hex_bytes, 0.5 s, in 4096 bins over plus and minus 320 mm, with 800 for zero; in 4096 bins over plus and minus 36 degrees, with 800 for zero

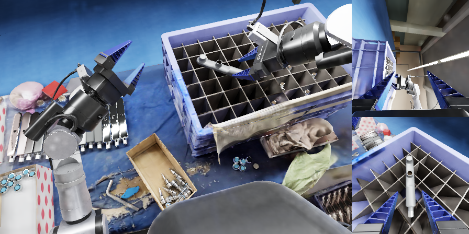R 200 514 421, -64 71 29, 41 0 91, 66. L -108 411 378, 56 -17 81, -20 -98 -7, 90. Camera 744, 0 90 43, 100 0 0

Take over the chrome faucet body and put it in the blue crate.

8707FC7678007FB7F838A8028017FE7FF800800205
